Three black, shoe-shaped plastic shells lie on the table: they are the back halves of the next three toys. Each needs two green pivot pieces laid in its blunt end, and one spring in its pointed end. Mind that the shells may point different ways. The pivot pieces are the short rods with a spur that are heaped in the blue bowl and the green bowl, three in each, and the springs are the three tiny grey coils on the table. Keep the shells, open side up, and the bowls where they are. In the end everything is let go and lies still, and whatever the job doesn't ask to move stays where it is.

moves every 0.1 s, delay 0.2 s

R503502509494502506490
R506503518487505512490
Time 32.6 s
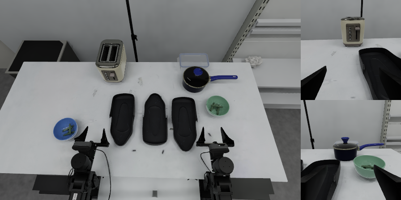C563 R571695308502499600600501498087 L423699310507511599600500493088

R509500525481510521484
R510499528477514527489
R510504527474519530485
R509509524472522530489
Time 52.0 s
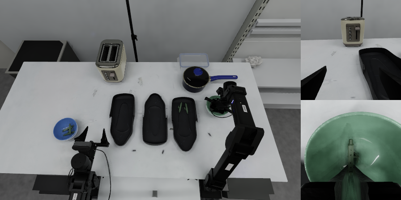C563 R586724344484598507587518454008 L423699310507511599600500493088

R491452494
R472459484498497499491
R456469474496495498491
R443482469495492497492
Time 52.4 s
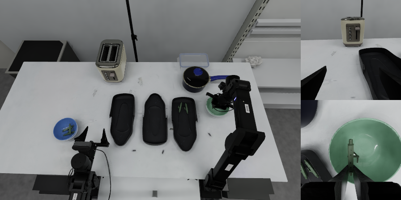C563 R583710344484598508588518455008 L423699310507511599600500493088

R441491468496493496492
R441496469497493495491
R442498470497494495492
R442498471498494494492
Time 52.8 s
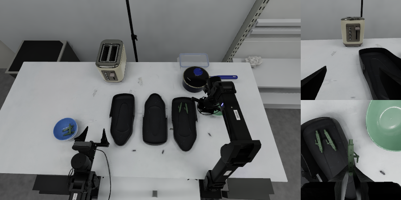C563 R560704333486599502593514465008 L423699310507511599600500493088

R442499471499494494492
R442499471500493494492
R443499471500493494491
R444504472501492494492
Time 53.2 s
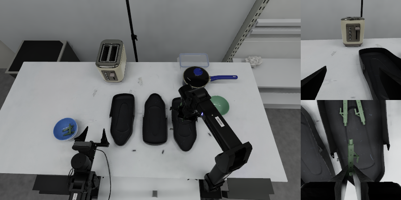C563 R535704321491600498597508477008 L423699310507511599600500493088

R444508472501492494491
R452521477502494495491
R460531482502496496491
R478538493503499497491
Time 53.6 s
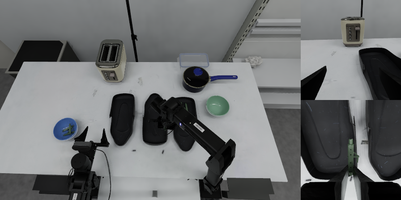C563 R511707309497600497599502490008 L423699310507511599600500493088

R491540500503500498491
R499529505
R500519505
R501507504
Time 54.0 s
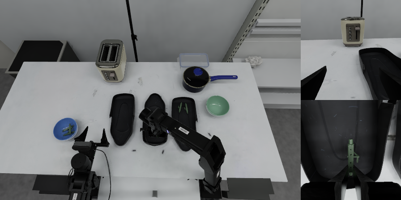C563 R502721305500600497600499493008 L423699310507511599600500493088

R503502503
R503500503
R503499503
R503499503
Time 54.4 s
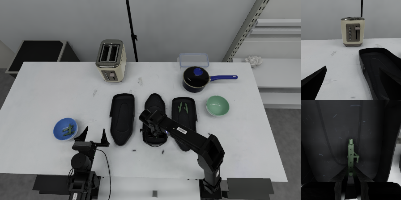C563 R502725305500600498600500493008 L423699310507511599600500493088

R503499503
R503499502
R502499501
hold
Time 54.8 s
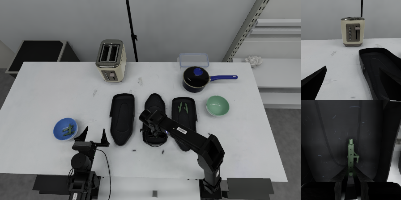C563 R502725306500600499600500493008 L423699310507511599600500493088

hold
hold
R500499501500500500514
R500499501500500500514
R500499500500500500510
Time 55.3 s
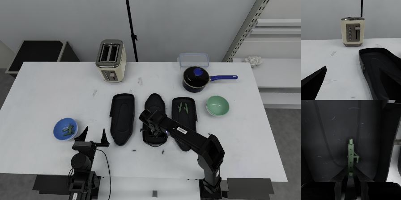C563 R502725306501600500600499493010 L423699310507511599600500493088

hold
R500486500
R500473500
R504465490500503500500
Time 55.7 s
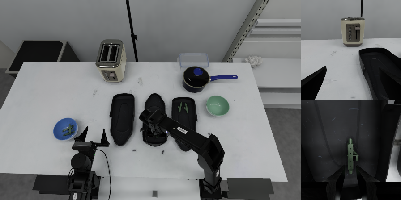C563 R502724306501600500600499493021 L423699310507511599600500493088

R508464478499505500500
R514474460499510500500
R518485448499515500500
R516507452498516499500
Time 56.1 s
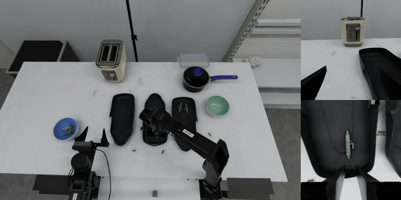C563 R504711302500600501599500488021 L423699310507511599600500493088

R512525464499516500500
R505536481500515501500
R499537492501513502500
R495522498501508502500
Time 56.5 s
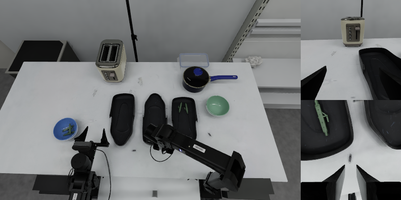C563 R512715285502600499596497470021 L423699310507511599600500493088

R495507500500503502500
R497500500
hold
hold
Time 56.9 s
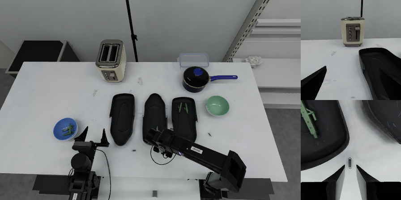C563 R511722284501600500592499462021 L423699310507511599600500493088

hold
hold
hold
hold
hold
